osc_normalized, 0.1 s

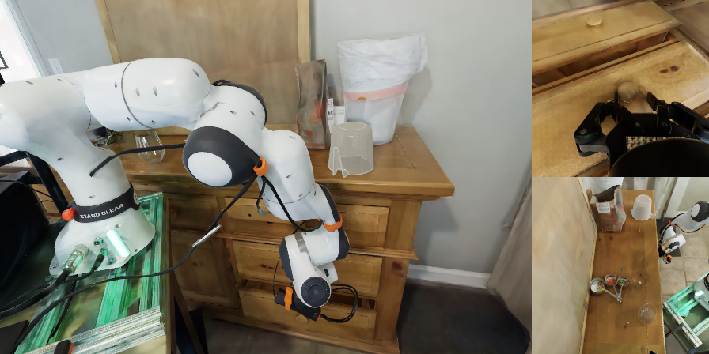R 473 21 -379, 21 76 -62, -74 54 41, 65. Camera 207 -601 352, 25 85 -46, 94 -33 -10

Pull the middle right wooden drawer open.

[-0.003, 0.000, -0.005, 0.000, 0.000, 0.000, -0.50]
